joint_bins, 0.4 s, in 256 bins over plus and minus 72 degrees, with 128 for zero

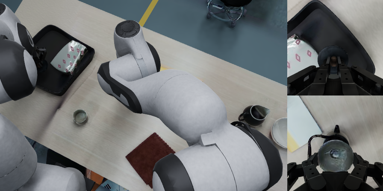R joints 30 30 15 -105 -10 133 124, 466 198 126, 0 0 -100, -88 48 0, 69. L joints 16 16 26 -135 -13 148 142, 375 599 94, -1 0 -100, -71 70 0, 12. Camera 105 -21 1024, 33 15 -93, 42 -91 0

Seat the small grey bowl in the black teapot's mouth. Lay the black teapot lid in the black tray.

128 128 128 128 128 128 128 87 129 130 127 128 126 130 129 1
